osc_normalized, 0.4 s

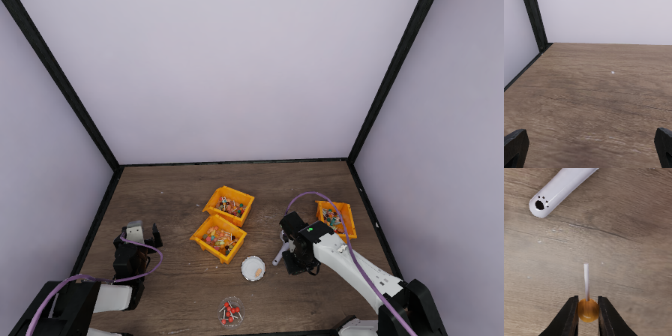R 208 -200 79, 3 2 -100, 21 -98 -1, 13. L 361 330 97, 95 20 -23, 20 -98 -5, 87. Camera -55 -30 873, 66 -5 -75, -5 -100 1

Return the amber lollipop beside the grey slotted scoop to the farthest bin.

[0.076, -0.054, 0.186, -0.006, 0.000, -0.067, 0.78, 0.000, 0.000, 0.000, 0.000, 0.000, 0.000, -1.00]
